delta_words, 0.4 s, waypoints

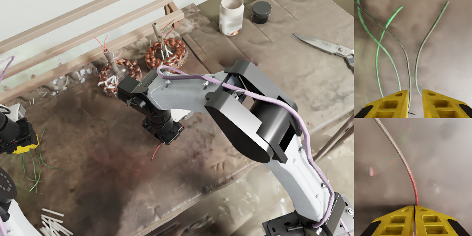R -103 706 313, 0 100 -1, 75 0 -67, 1. L -483 663 285, 1 100 -1, 91 0 41, 13. Camera 714, -9 88 47, 99 10 0

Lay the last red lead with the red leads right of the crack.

R right 2 up 2 near 1 tipright 1 close 1 L right 3 up 66 near 5 tipaway 0 open 1
